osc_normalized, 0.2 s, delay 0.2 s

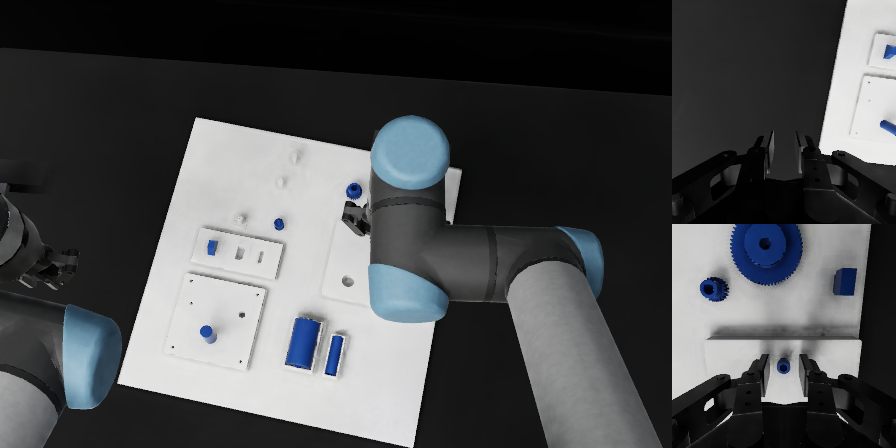R 582 -91 44, 0 0 -100, -13 -99 0, 27. L 470 311 165, 0 0 -100, 0 -100 0, 21. Camera 248 -43 1069, 32 2 -95, 8 -100 0

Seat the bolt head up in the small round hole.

[-0.003, 0.000, -0.004, 0.000, 0.000, 0.000, 0.99, 0.000, 0.000, 0.000, 0.000, 0.000, 0.000, 0.52]
